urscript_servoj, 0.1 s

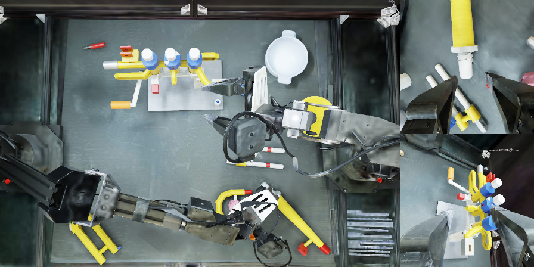R joints -12 -19 23 -10 23 -25, 101 -29 326, 23 85 -47, 85 6 53, 48. L joints -15 52 -42 22 55 26, -107 -184 59, 17 -50 -85, -59 64 -50, 37. Camera 1 -5 857, 8 -2 -100, 0 -100 2
servoj([-0.2039, -0.3240, 0.4036, -0.1735, 0.4023, -0.4379]) # right
rq_move(59) # right
servoj([-0.2606, 0.9074, -0.7333, 0.3820, 0.9535, 0.4526]) # left
rq_move(103) # left

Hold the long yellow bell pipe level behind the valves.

rq_move(56) # right
servoj([-0.2564, 0.8892, -0.7263, 0.3864, 0.9520, 0.4451]) # left
rq_move(102) # left
